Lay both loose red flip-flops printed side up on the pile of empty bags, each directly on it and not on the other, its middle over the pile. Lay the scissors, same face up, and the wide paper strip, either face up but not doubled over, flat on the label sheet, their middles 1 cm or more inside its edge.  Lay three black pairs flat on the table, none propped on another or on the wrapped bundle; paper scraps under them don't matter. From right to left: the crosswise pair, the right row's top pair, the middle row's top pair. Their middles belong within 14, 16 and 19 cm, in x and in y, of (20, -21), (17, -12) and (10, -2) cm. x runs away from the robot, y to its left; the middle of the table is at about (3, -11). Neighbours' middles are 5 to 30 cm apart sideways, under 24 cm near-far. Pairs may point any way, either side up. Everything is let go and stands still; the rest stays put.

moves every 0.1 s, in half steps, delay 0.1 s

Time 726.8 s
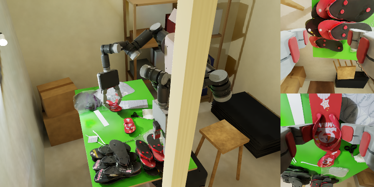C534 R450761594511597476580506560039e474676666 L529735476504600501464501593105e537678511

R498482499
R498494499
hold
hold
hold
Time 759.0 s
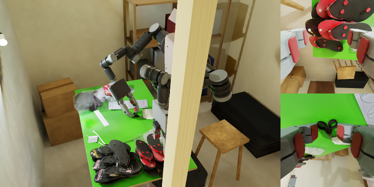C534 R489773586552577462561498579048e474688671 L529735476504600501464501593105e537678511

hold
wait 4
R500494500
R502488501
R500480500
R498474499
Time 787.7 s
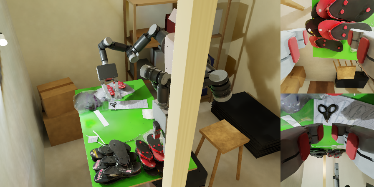C534 R448760617524571434595498532022e478702704 L529735476504600501464501593106e537678511

R500500500500500500505
hold
hold
R501502498500500500505
hold
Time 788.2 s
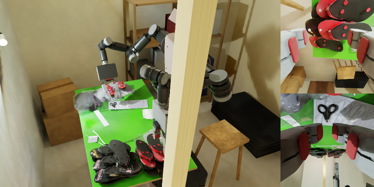C534 R448760617524571434595498532029e478702704 L529735476504600501464501593106e537678511

hold
hold
hold
hold
hold
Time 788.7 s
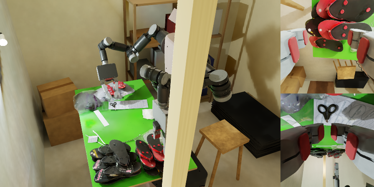C534 R448760617524571434595498532028e478702704 L529735476504600501464501593106e537678511

hold
hold
hold
hold
hold
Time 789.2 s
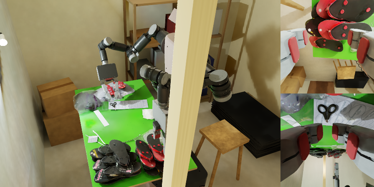C534 R448760617524571434595498532026e478702704 L529735476504600501464501593106e537678511

hold
R500498500500500500505
R500500500
hold
R500500500500500500505
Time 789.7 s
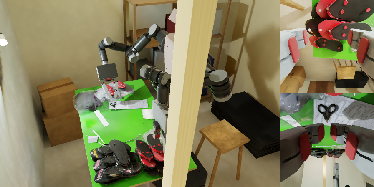C534 R448760617524571434595498532029e478702704 L529735476504600501464501593106e537678511

hold
hold
hold
hold
hold
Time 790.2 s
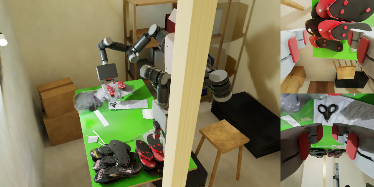C534 R448760617524571434595498532024e478702704 L529735476504600501464501593106e537678511

hold
hold
hold
hold
R500500500500500500505
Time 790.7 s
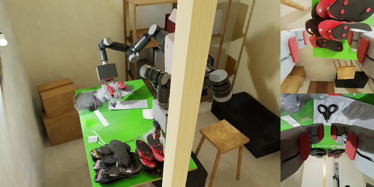C534 R448760617524571434595498532030e478702704 L529735476504600501464501593106e537678511

hold
hold
R500498500500500500505
hold
hold
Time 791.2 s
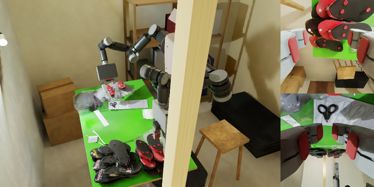C534 R448760617524571434595498532024e478702704 L529735476504600501464501593106e537678511

hold
hold
hold
hold
R500500500500500500505
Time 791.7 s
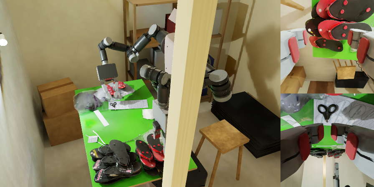C534 R448760617524571434595498532030e477702703 L529735476504600501464501593106e537678511

R498504489e496498492
R492516459506500500500e489490471
R485528424512502502505e482480440
R477534400518502509500e481470418
R470534385521500518500e482458404
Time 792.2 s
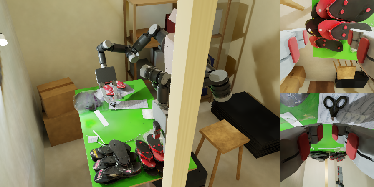C534 R445765603521577440595498530023e475697693 L529735476504600501464501593106e537678511

R459522379521498529505e488448398
R450504386519496537500e497442399
R447486400516494538500e503442410
R455476420511494534500e507450428
R469478450504496523500e506470460
